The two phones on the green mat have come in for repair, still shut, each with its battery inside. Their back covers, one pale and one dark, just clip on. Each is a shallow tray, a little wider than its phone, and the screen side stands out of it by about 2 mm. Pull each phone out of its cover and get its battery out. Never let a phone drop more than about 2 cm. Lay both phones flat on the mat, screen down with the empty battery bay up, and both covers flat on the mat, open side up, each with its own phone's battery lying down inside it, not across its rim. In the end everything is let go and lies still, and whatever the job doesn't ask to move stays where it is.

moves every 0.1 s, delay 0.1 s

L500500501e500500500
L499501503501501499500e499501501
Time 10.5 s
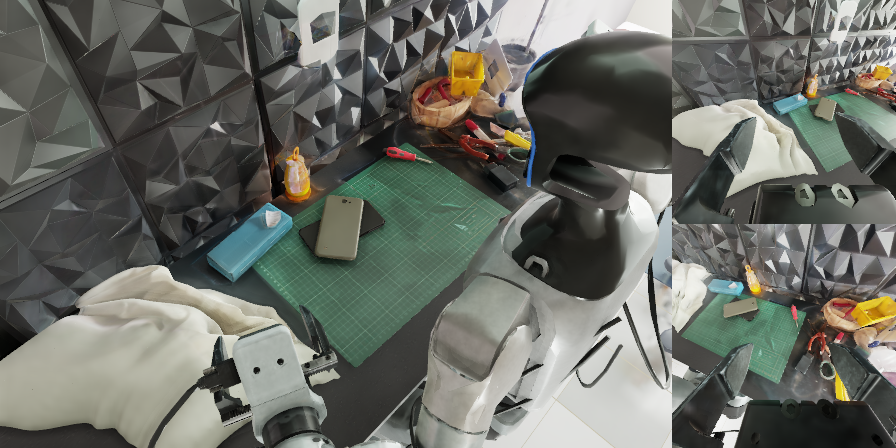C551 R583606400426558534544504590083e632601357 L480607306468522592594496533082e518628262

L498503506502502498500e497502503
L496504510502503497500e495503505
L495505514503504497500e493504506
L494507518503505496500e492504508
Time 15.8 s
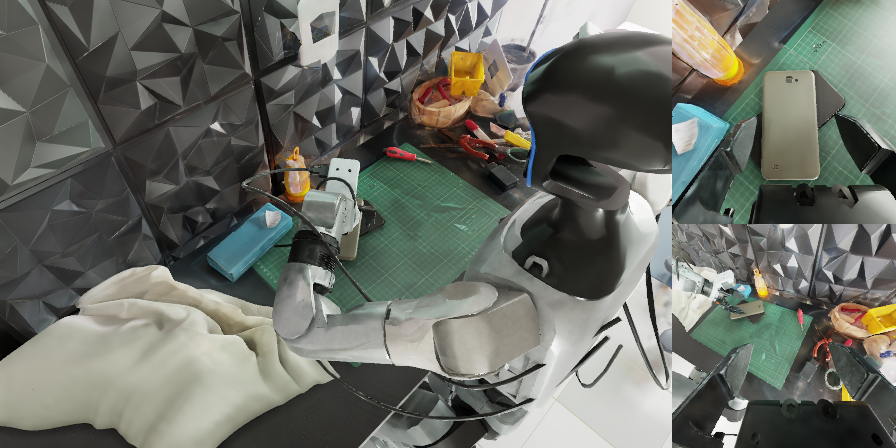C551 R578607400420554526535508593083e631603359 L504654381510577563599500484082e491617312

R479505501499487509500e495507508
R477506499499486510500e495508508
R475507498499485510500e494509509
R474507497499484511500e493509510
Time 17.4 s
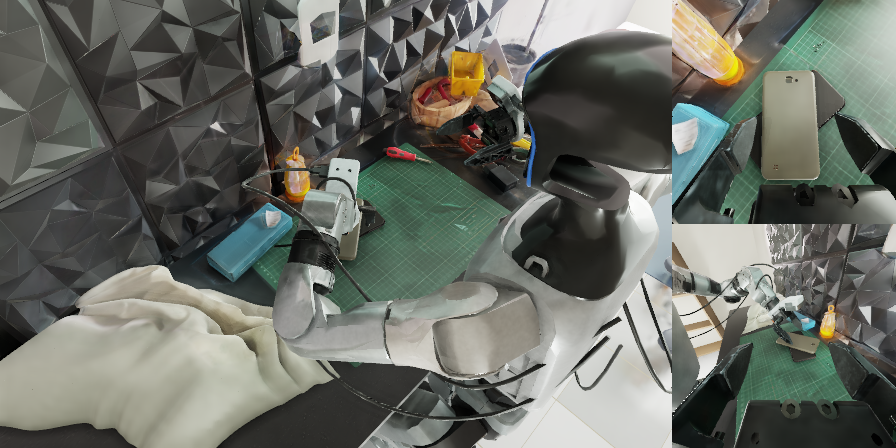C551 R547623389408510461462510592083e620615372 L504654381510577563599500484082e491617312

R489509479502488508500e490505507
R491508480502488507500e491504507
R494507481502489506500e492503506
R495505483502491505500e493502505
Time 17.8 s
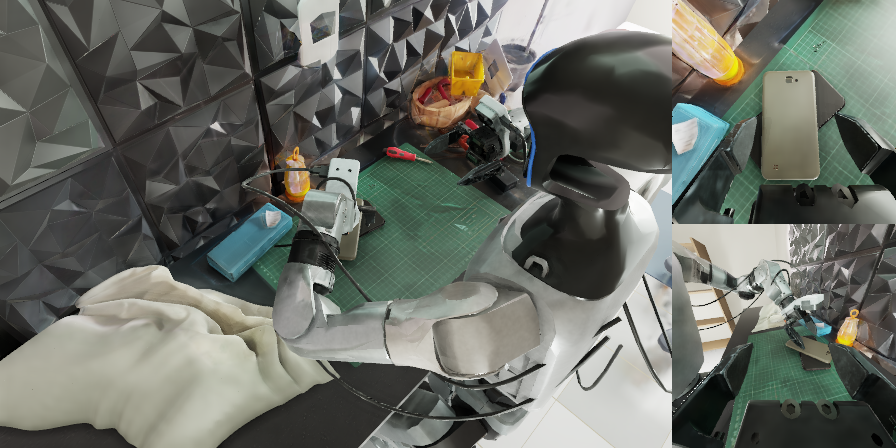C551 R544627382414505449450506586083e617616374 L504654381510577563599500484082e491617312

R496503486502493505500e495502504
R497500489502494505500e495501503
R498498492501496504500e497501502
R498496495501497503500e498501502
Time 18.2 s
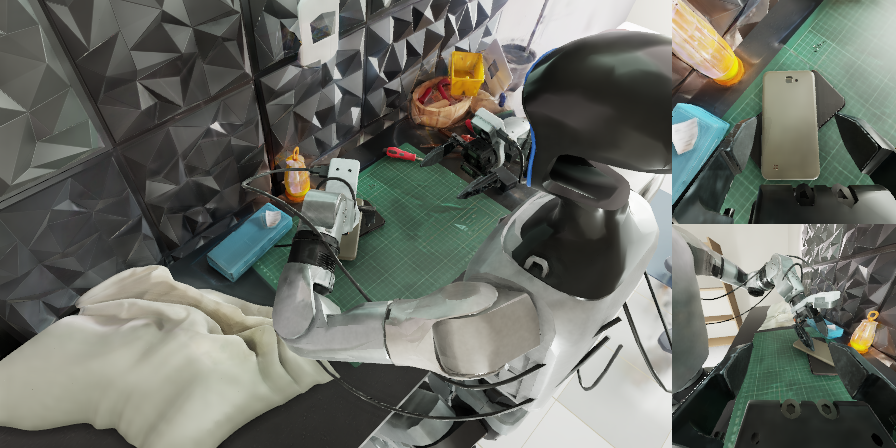C551 R543630379417503444444504583083e615617375 L504654381510577563599500484082e491617312

R498494497501498503500
R498494498501498503500
R498494499501499503500
R498494499
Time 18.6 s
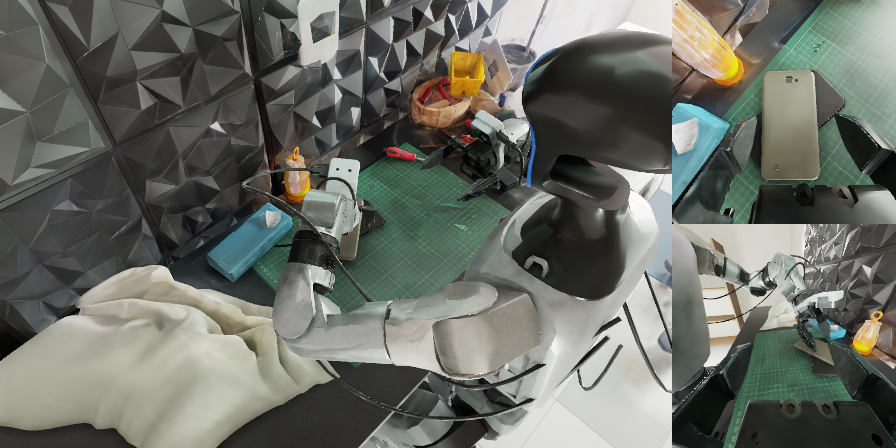C551 R543630378418503443444503582083e615617375 L504654381510577563599500484082e491617312

R498495499
R498495499
R499497500
R500498500
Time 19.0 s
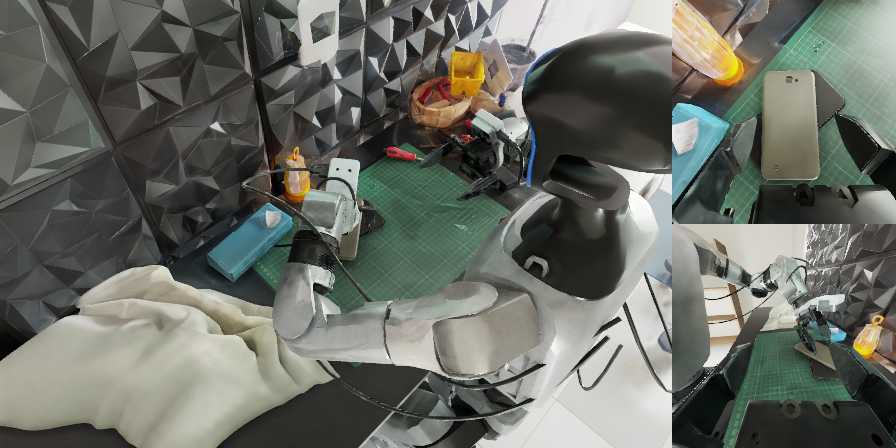C551 R543629378418502443443502582083e615617375 L504654381510577563599500484082e491617312

hold
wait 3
L499502500
L498503499501499500500
L497504499
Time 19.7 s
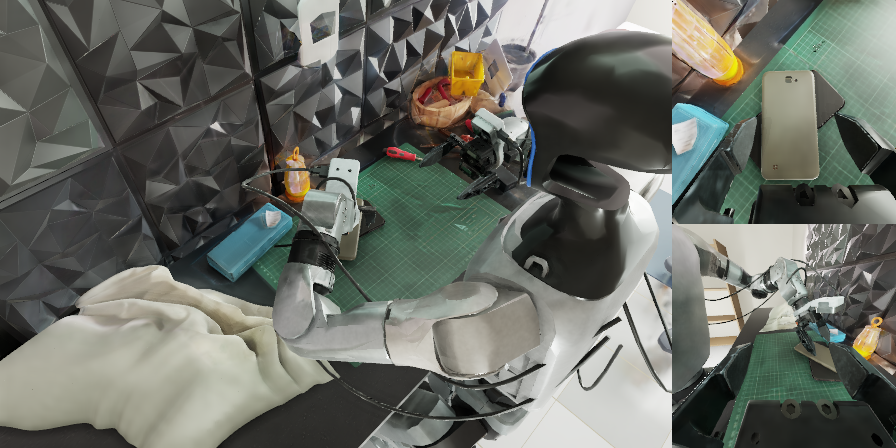C551 R543628378418501443443502582083e615617375 L504654381511577563599500484082e491618312

L496506498
L495506499
L496506498
L496506498
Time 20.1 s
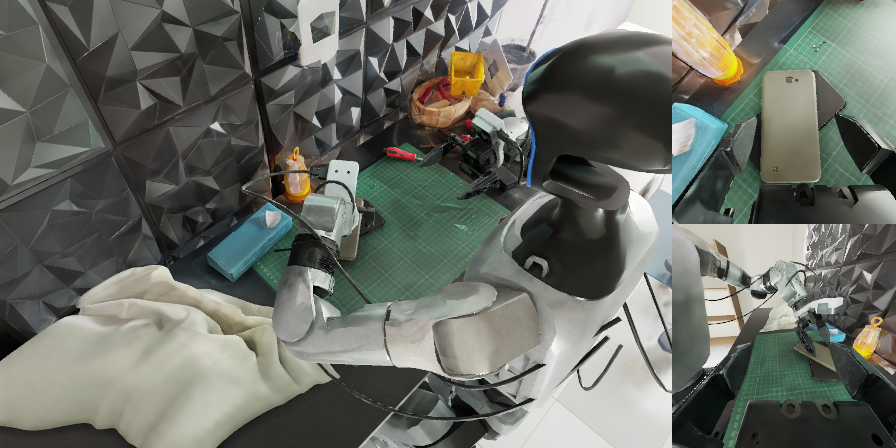C551 R543629378418501443443502582083e615617375 L504655381511576564599500484082e491618311

L497507498
L497508498
L497507498
L498507498
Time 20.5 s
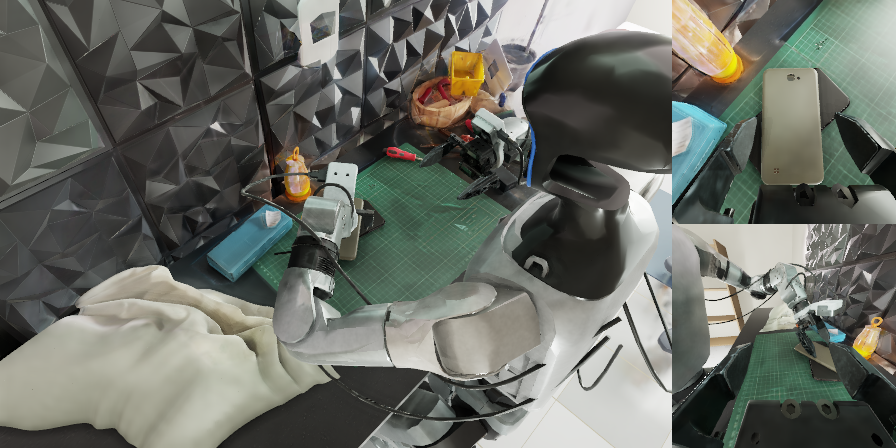C551 R543629378418501443443502582083e615617375 L504656381511576564599500484082e491618311

L498508498
L498508498
L498508498
L499507498
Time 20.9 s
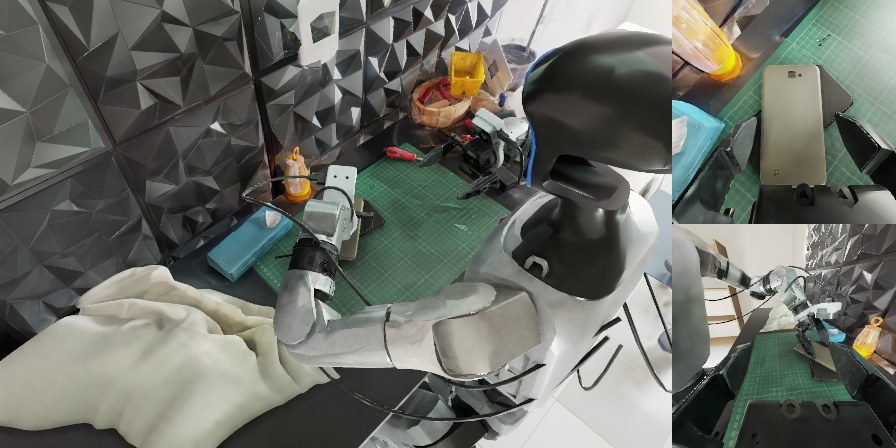C551 R543629378418501443443502582083e615617375 L503658381510576564599500484082e491619311

L499507499
L499507499
L499506499
L500505498
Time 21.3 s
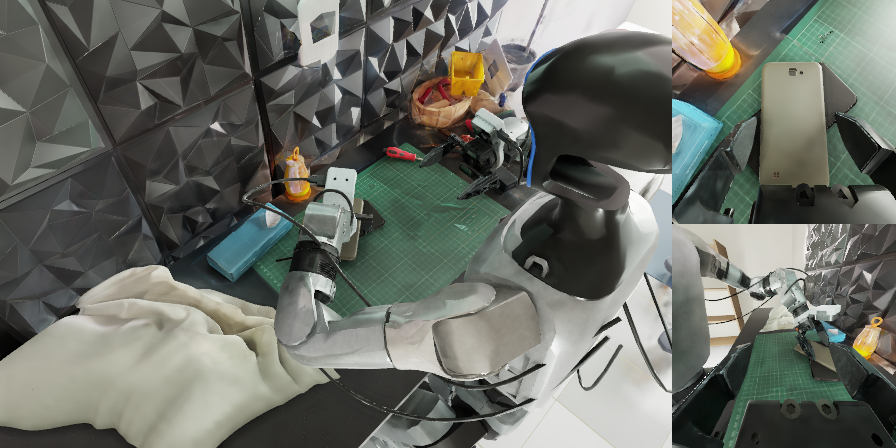C551 R543629378418501443443502582083e615617375 L503659381510576564599500485082e491620310

L500504499
L500503499
L499503499
L499503498
L499503499
hold
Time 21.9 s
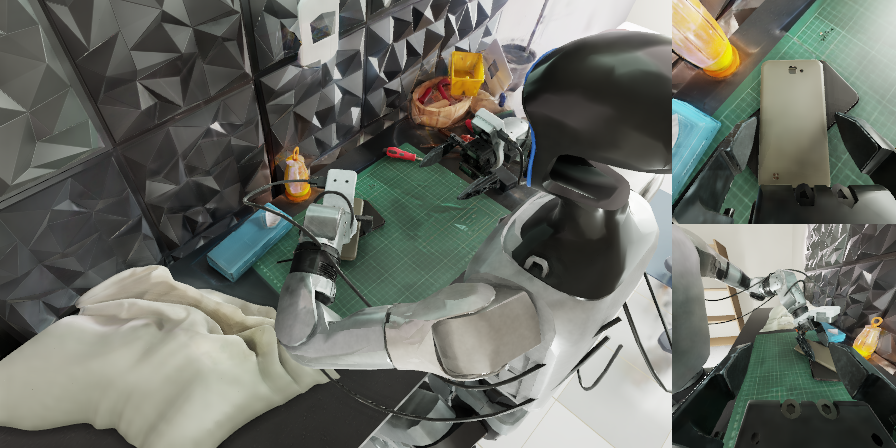C551 R543629378418501443443502582083e615617375 L503660381510577564599500485082e492620310

hold
hold
hold
L500500499500499500481
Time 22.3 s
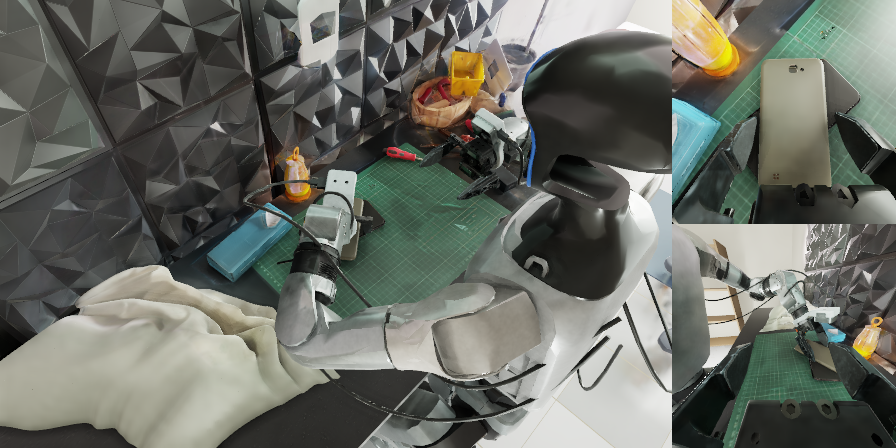C551 R543629378418501443443502582083e615617375 L503660381510577564599500484082e492620310

L500500499500499500481
L501500499500500499487
L500500500500500500487
L500500500500500500487
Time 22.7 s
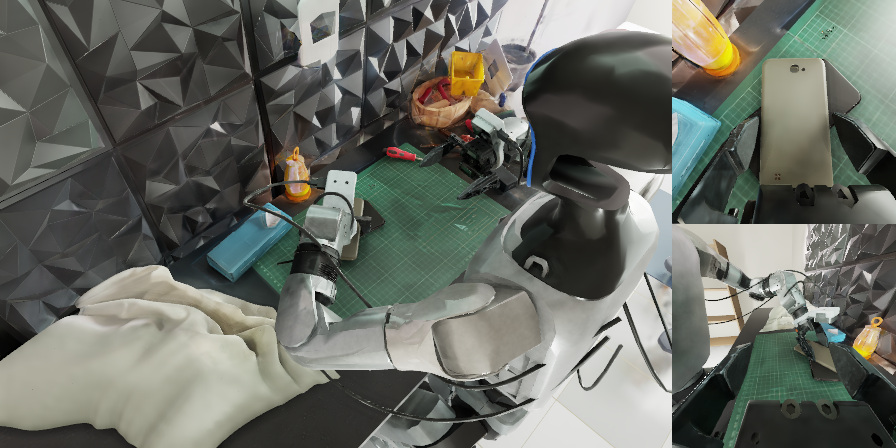C551 R543629378418501443443502582083e615617375 L503660381509576564599500485077e491620310

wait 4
R499498499499499501500 L500494500501500499490
R498496498497499503500 L500488500
R497495498496499504500 L501483500502501499490
R496495497495499505500 L503479502507502497490
R496495497495499505500 L503476503511503496490
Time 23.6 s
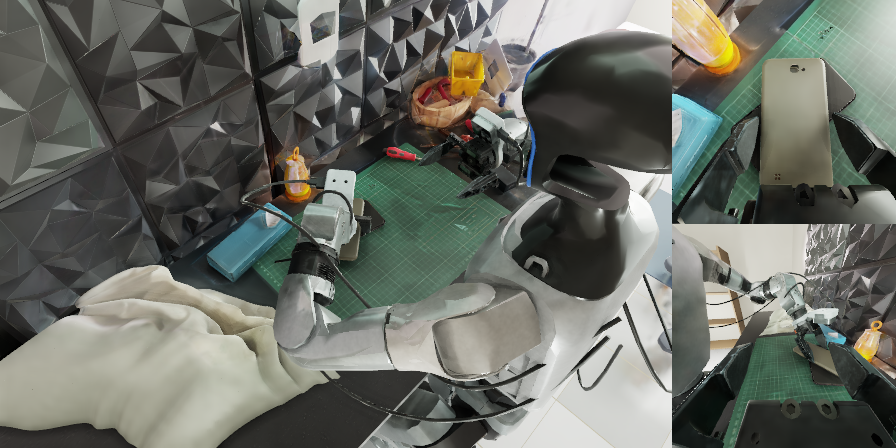C551 R542627378418496442442502582083e614618375 L503657379511576564599499485077e491619308

R496495497495499505500 L505476503514504495490
R497496497496499504500 L507478503512504495490
R497496497496499504500 L506478503513504495490
R497495497496499505500 L506477503513504495490
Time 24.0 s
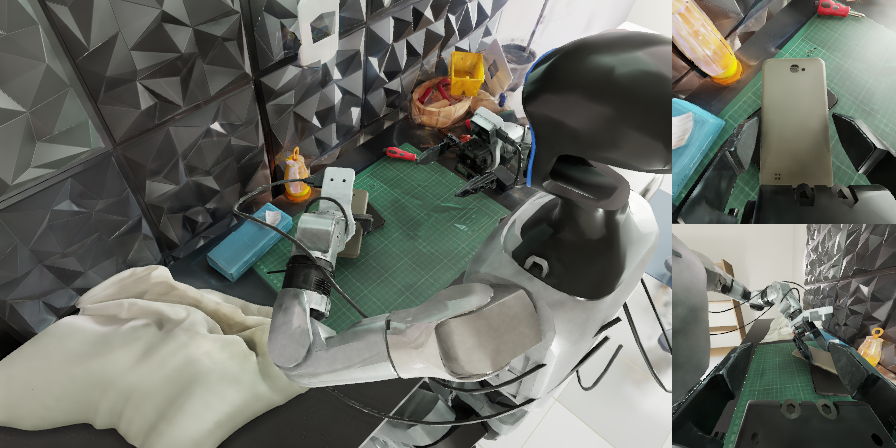C551 R541625377419490442442503581083e613620375 L504653379518569571598494481077e490619304

R496495496496498505500 L505477501514504495490
R497496497496498504500 L505478502513504496490
R497496497496499504500 L505478502513504496490
R497496497496499505500 L506476502514504496490
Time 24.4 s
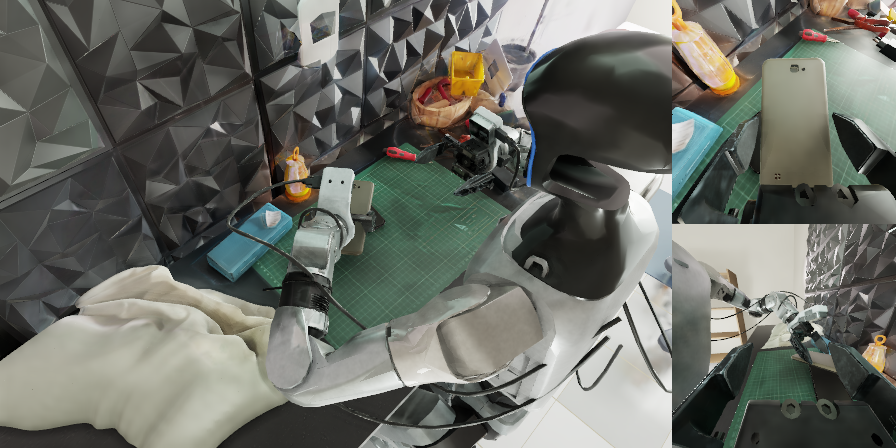C551 R540624376420483442441503581083e612622375 L507647378526557578596489476077e490620298

R497495496496498505500 L506476500515504495490
R497496496496498504500e496501502 L505478501513504496490
R497496496496499504500 L505477501513504496490
R497496496496499504500 L505477500514504496490
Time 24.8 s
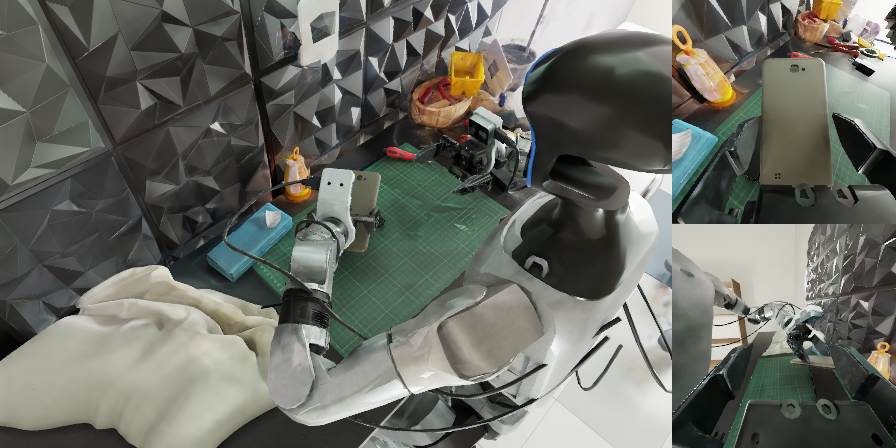C551 R539622375422476442439503579083e610624374 L509642377533545583594486470077e491621293

R496495497495499505500 L506477498514504495490
R496496497496498505500 L505478499513504497490
R496496497496498505500 L505477499513504497490
R497496496496498504500 L506478498513504496490
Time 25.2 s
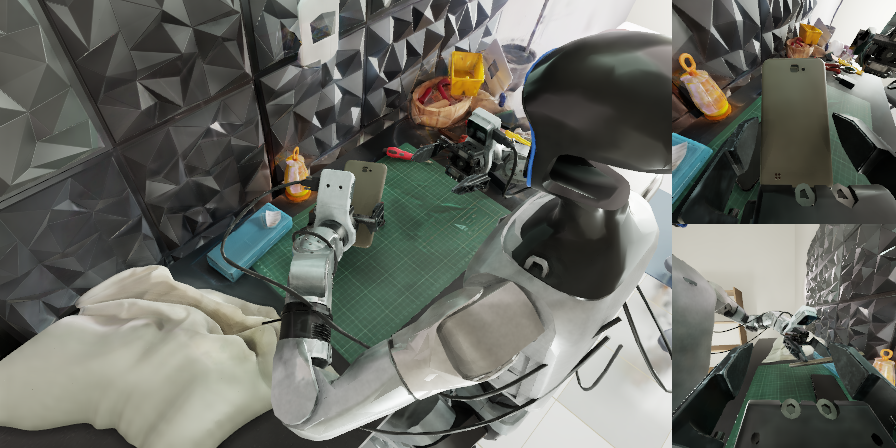C551 R538620375424470442439503579083e609625374 L510637376538533586592484465077e492622290

R497495495495498504500 L506477497514504495490
R497496496496499504500 L505479498513504496490
R497495495496498505500 L506479498513504496490
R496495495496498505500 L506478497513504495490
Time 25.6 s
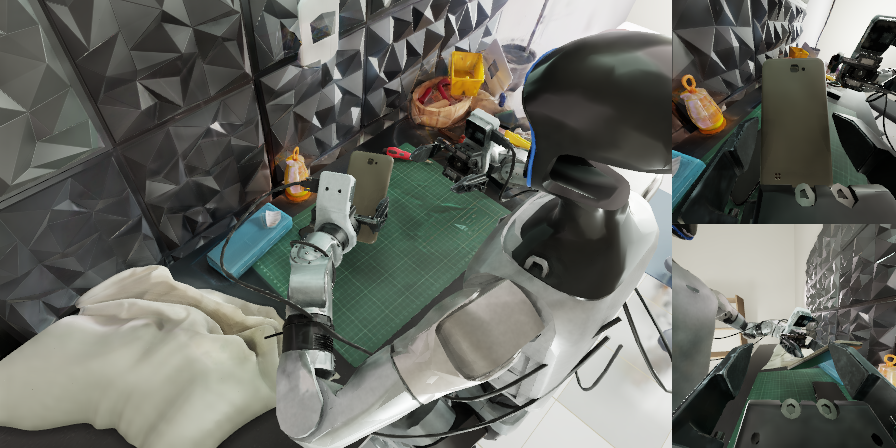C551 R537619374426463444438503579083e608626374 L513631375544518588589484458077e494623287

R496495495496498505500 L506478496514504495490
R497496496496498504500 L505480497512503496490
R497496496496498504500e495501502 L505480497512503496490
R496495495496498505500e495501502 L506480496513504495490
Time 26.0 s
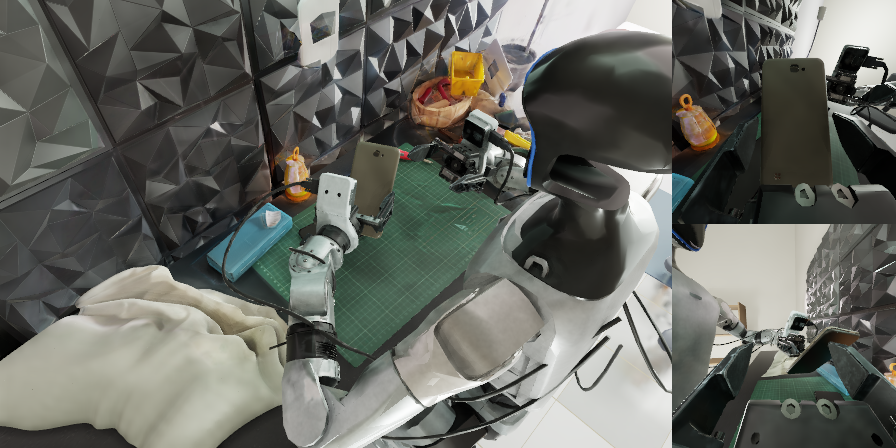C551 R536617373429457444437503578083e606628373 L514626373548505588587484453077e496626286

R496495495496498505500 L507479495514504494490
R497496496496499504500 L505481496512503495490
R497496496496498504500 L505481496512504496490
R496496495496498505500 L506481495512504495490
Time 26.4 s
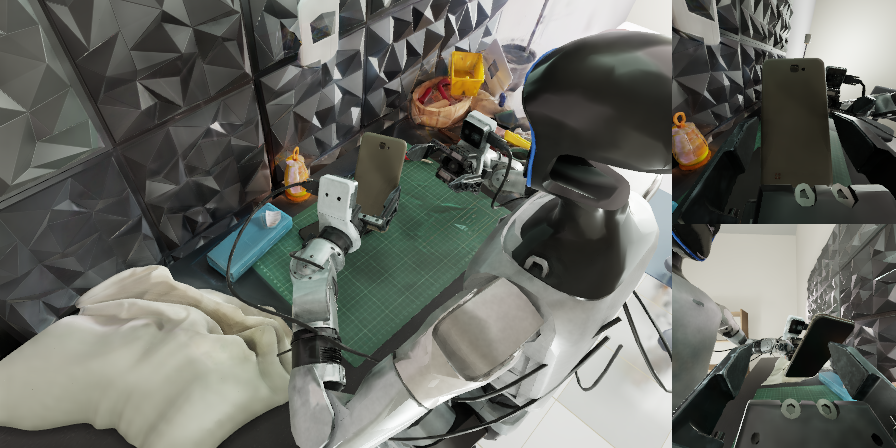C551 R535615372432451446437503577083e605629373 L516621372552490585584485447077e498628286

R496496495496498505500 L507480494513504494490
R497496495496498504500 L506482495511504495490
R497496495496498504500 L506481495512504495490
R496495494496497505500 L506481494512504494490
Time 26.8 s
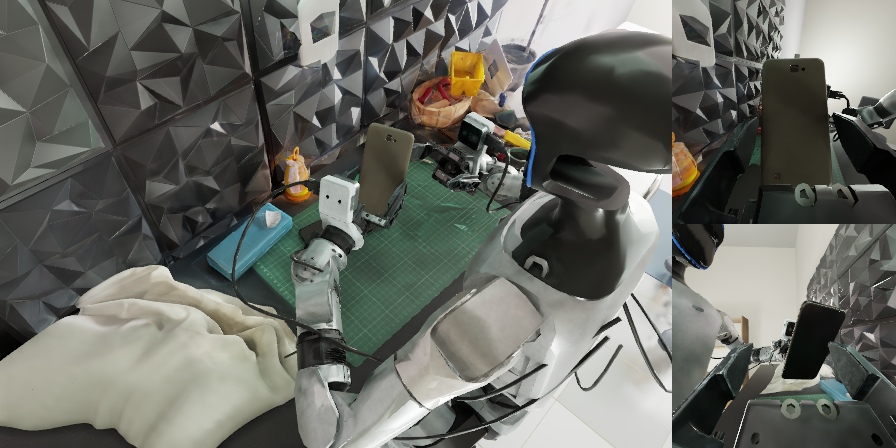C551 R534614372434446448436503577083e603630373 L518616371554478581581486443077e499630286

R496495494496497505500 L507479494513504493490
R497496495497498504500 L505483494511504494490
R497496495497498504500 L505483494511504494490
R496496494496498505500 L505483494511504494490
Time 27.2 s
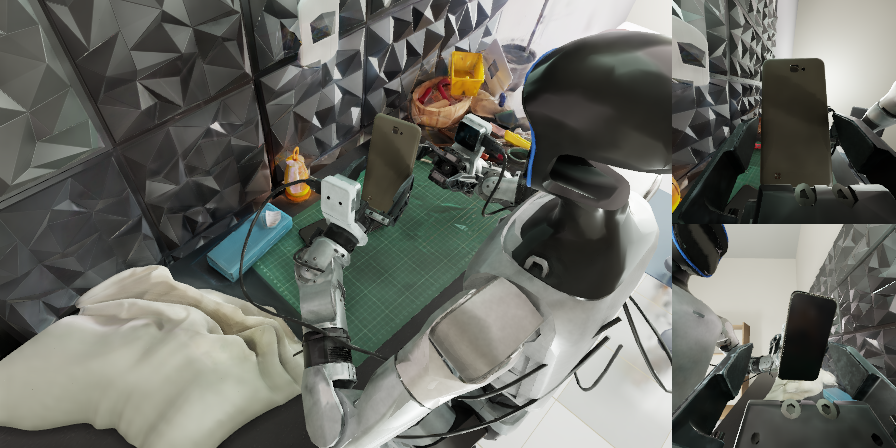C551 R534612371438440449435502576083e601632372 L520610369556464575577489437077e501633288

R496496494496497505500 L506483494512504494490
R497496494497497504500 L506485494511503494490
R497497495498498503500 L505488495508503495490
R497498495498498502500 L505489495507503496490
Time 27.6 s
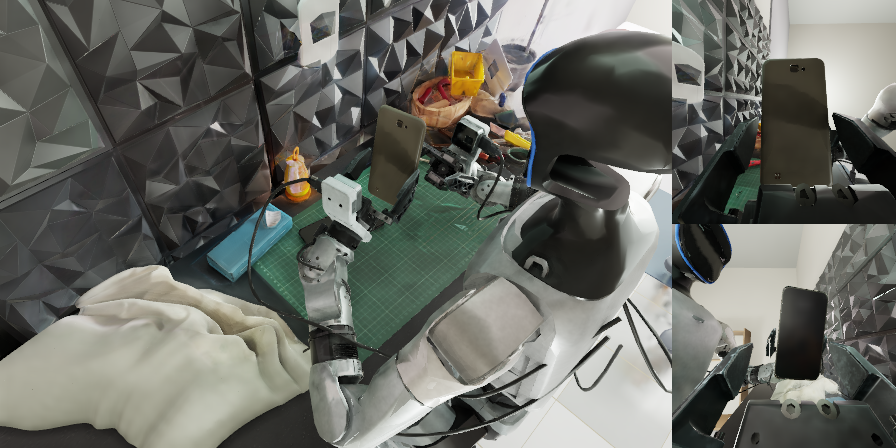C551 R533611371442435451435502576083e599633371 L522606368555452568574492434077e503635290

R497497494499498502500e497499503 L505490495507503496490
R497497494e497498504 L505489495507503496490
R497498494499498501500 L505489496507503496490
R498498494 L505490496506504496490
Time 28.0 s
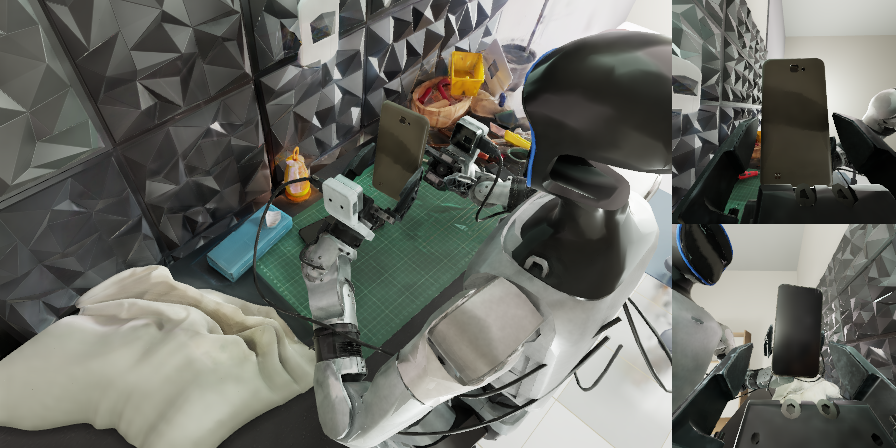C551 R532610370443434452434501575083e598633372 L522603367555447564573494432077e504636291

R498497495 L505491496506504496490
R498497494499498501500 L505491496506503497490
R497497494499498502500 L506492496506503497490
R498498495 L505493497504502498490
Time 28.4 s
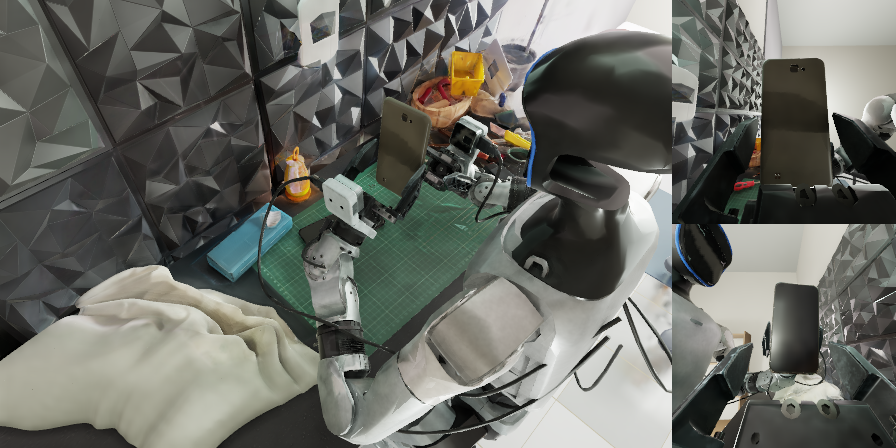C551 R532609370443433452434502576083e598633372 L523601366554441560571495430077e505637293

R498499495 L505494497504503498490
R498499495 L505493497504503498490
R498499495 L505492497505503497490
R498498495 L505493497505503497490
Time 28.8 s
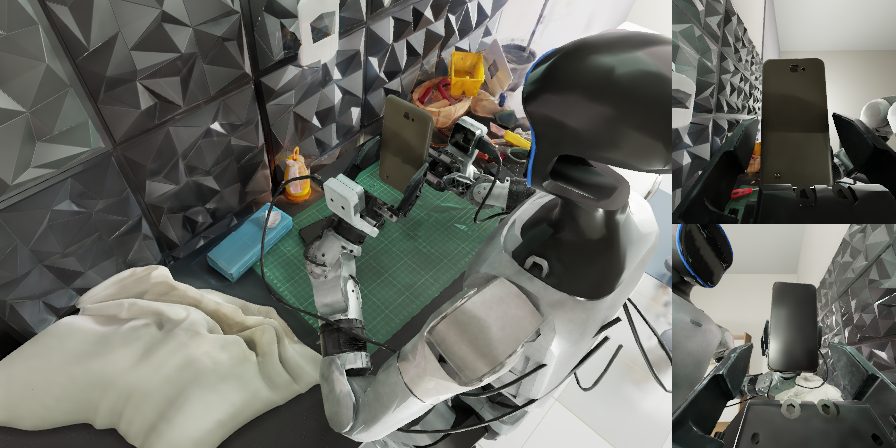C551 R532609369444432452434502575083e598633371 L524599366554438557571496429077e506638294

R498498495 L505493497505503497490
R498498495 L505493497505503498490
R498498495 L505492497504503498490
R498498495 L505493496504503497490
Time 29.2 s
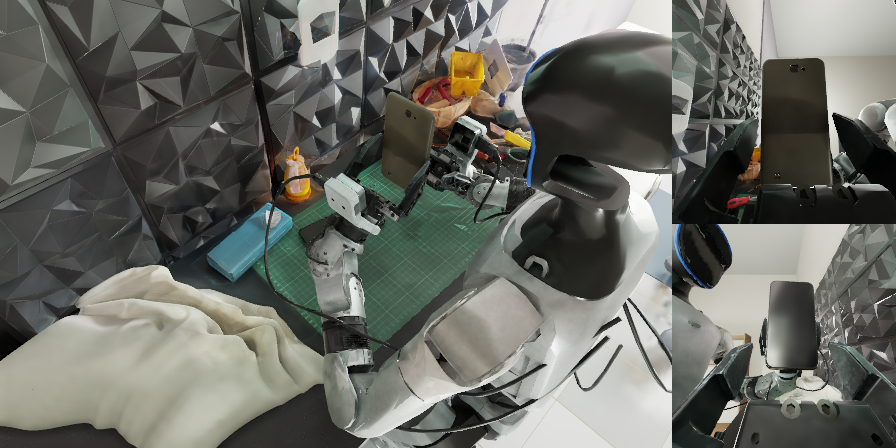C551 R531608369444432453434502575083e598633371 L524598365554435554570498428077e507639295

R498498495 L506492496505503497490
R498499495 L506493496505503498490
R498500495 L505496497503503499490
R499500495 L504497498
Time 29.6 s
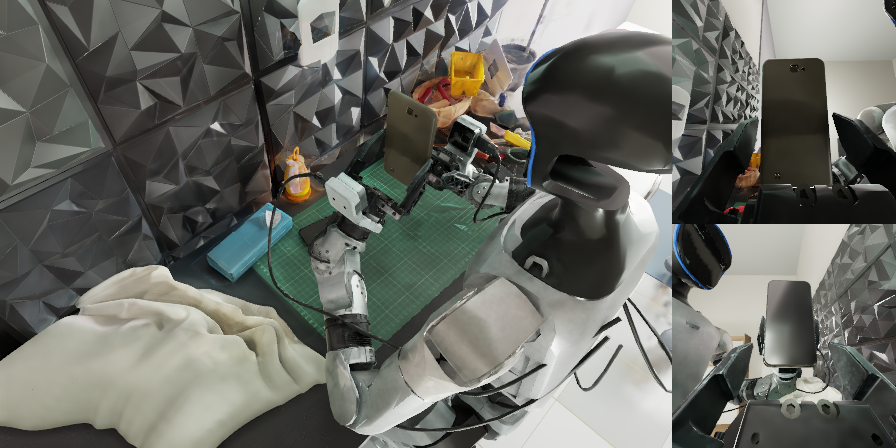C551 R531608369444432453434502575083e598633372 L525596365553433552569499427077e507639296

R499500495 L504497498
R499500496 L504497498
R499500498 L504498498
L503497498
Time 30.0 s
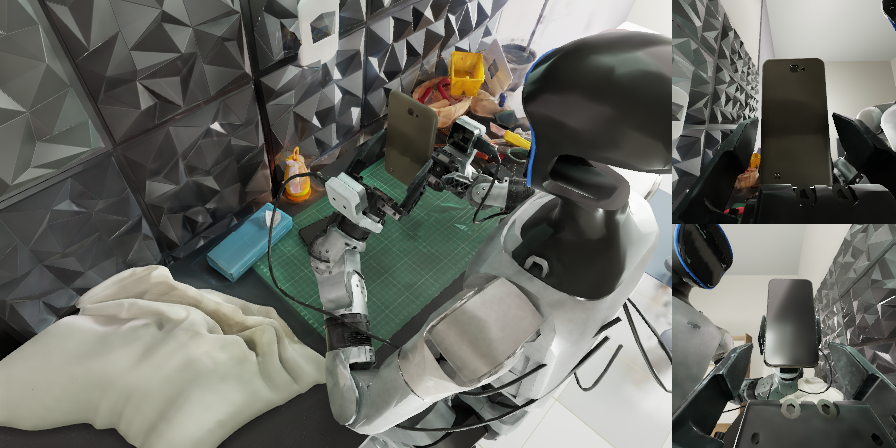C551 R531608368445432452433501575083e597633372 L525596365553432551568499427077e507639296

L502498499
L502498499
L501500500
hold
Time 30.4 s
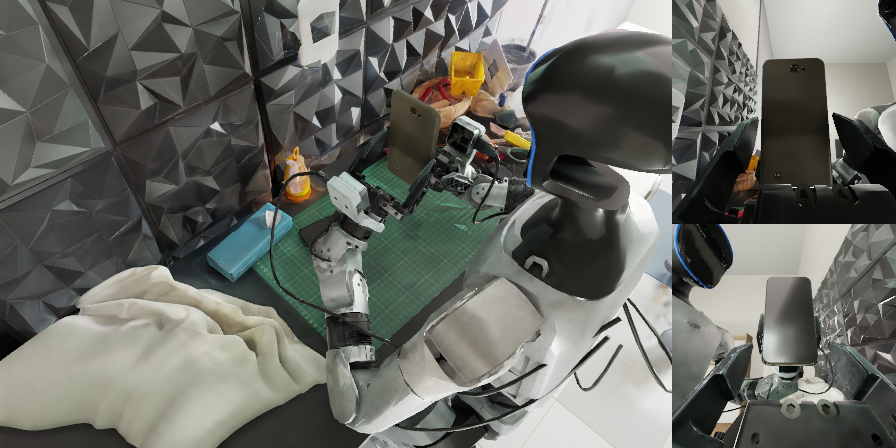C551 R531608368445432452433501574083e597633372 L526596364554432549567499426077e507639296

hold
hold
R498499498
R496499497
R495498496
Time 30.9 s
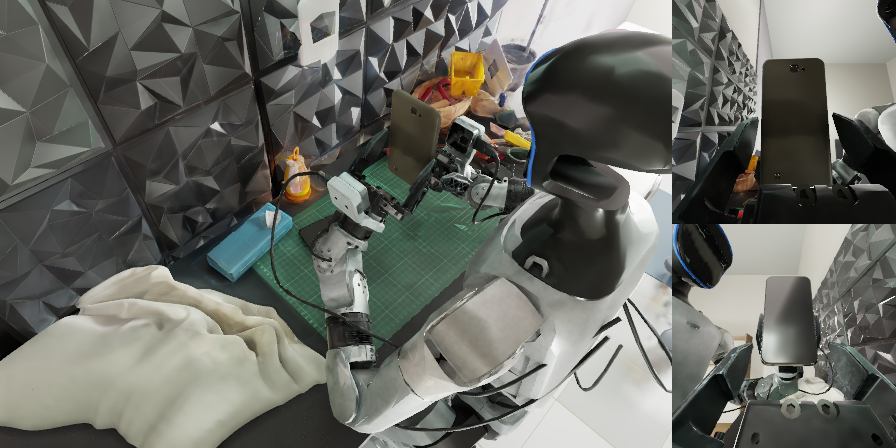C551 R530607368445432452433501574083e597633372 L526596364554432549567499426077e507639296

R495499496
R495500496
R497501497
R497501497
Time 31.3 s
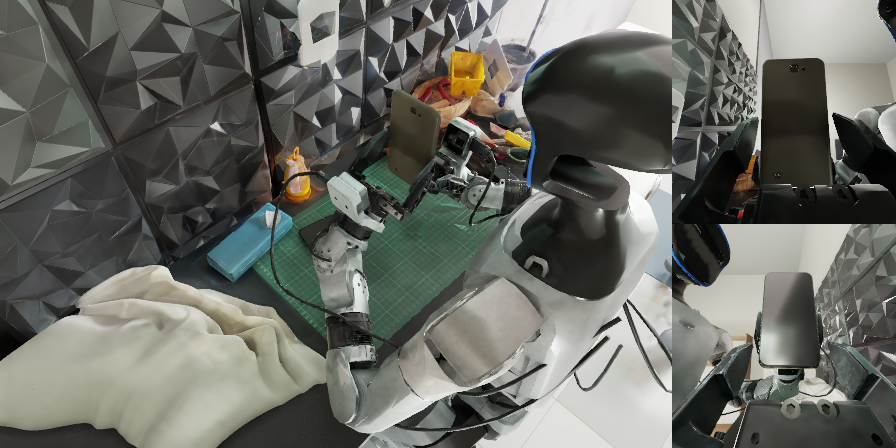C551 R528607366445432452433501574083e595634371 L526596364554432549567499426077e507639296

R496501496
R495501496
R496501497
R497501497
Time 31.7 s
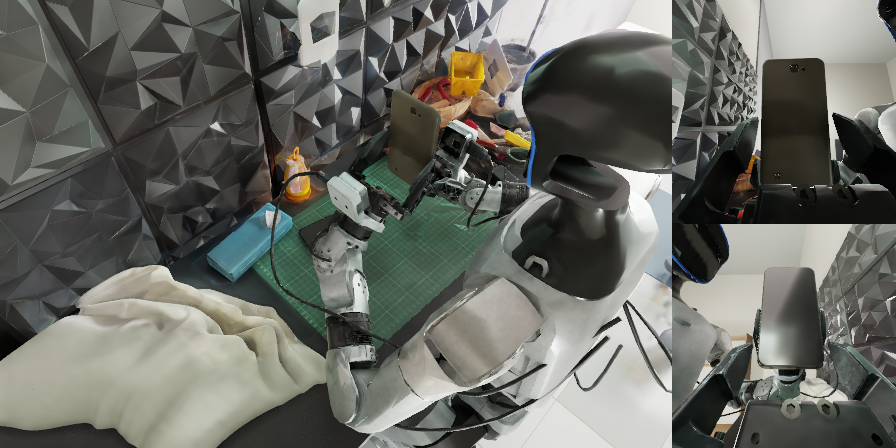C551 R527607365445432452433501574083e595634371 L526596364554432549567499426077e507639296

R498501499
hold
hold
hold
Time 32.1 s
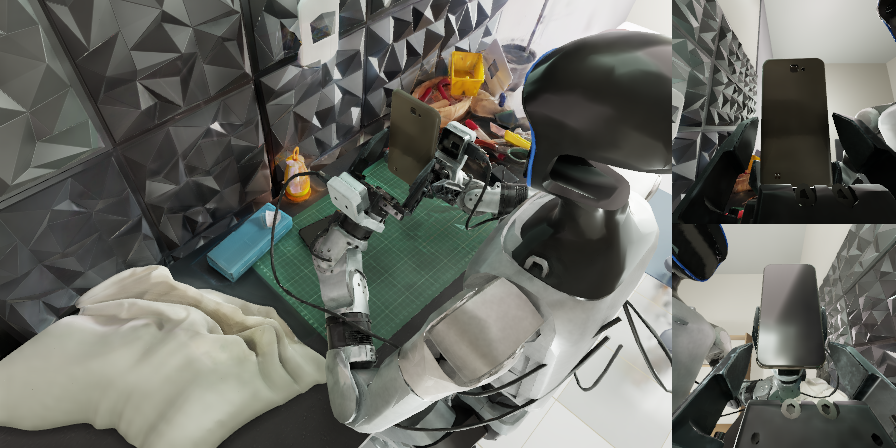C551 R526607364445432452433501574083e594635371 L526596364554432549567499426077e507639296

hold
R500500500500500500481
R500500500500500500481
R500500500500500500487
R500500500500500500487
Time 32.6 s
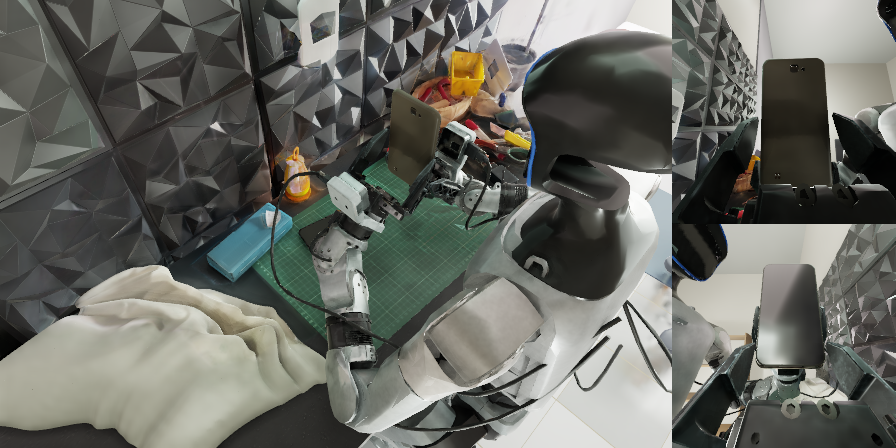C551 R526607364445432452433501574077e594635371 L526596364554432549567499426077e507639296

R500500500500500500487
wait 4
L500499500500500500514
L500500500500500500505
hold
hold
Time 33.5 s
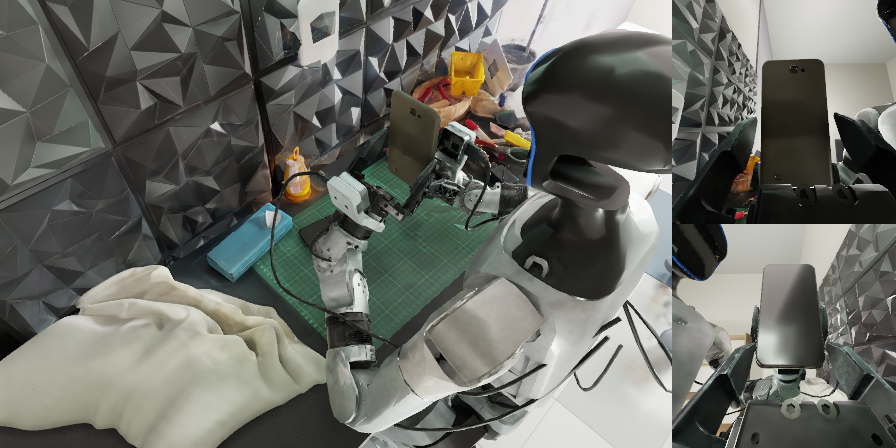C551 R526608364445432452433502574077e594635371 L526596364554431549567500426080e507639296

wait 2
R502501503 L496499496
R505503505 L492498492
R506503506500500499490 L489497490499500500500
R508506508503501496490 L489497490495500504500
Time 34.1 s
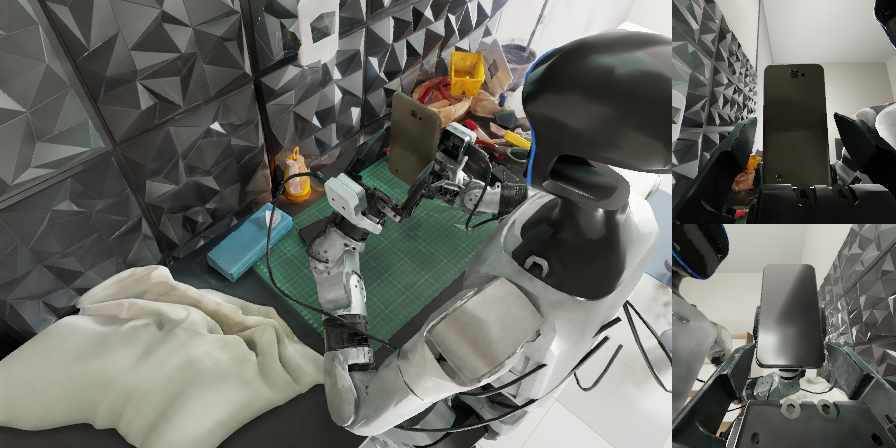C551 R527608365445433450433501574077e595634371 L524595363554432550567500426081e505637294

R509509509505501493490 L489497489491500509500
R508508507505500494490 L491497491491500509500
R508508506505500494490 L491496491491500509500
R509510507506501493490 L490496491490500510500
